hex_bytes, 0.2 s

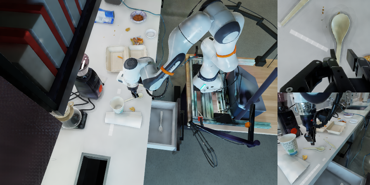R -46 1056 522, 0 100 1, 37 1 -93, 27. Camera 1114, -1 89 45, 100 1 0

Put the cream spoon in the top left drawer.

7E5810880800800800B06
